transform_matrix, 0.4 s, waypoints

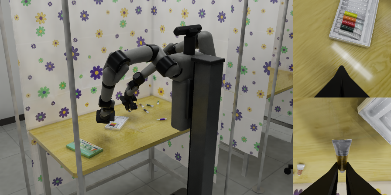R 473 60 52, 33 -12 -94, 24 97 -4, 11. L 306 319 84, 50 -40 -77, -63 -78 0, 0. Camera -1088 1146 823, 73 -59 -34, -63 -78 0
right matrix: -0.914 0.237 0.330 0.473 0.210 0.971 -0.115 0.060 -0.348 -0.036 -0.937 0.052; gripper: 0.011
left matrix: 0.595 -0.628 0.502 0.306 -0.483 -0.778 -0.401 0.319 0.642 -0.004 -0.766 0.084; gripper: 0.000

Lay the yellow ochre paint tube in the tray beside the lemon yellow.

right matrix: -0.901 -0.243 0.360 0.438 -0.251 0.968 0.024 0.142 -0.354 -0.068 -0.933 0.055; gripper: 0.000
left matrix: 0.595 -0.628 0.501 0.306 -0.484 -0.778 -0.401 0.319 0.642 -0.004 -0.767 0.084
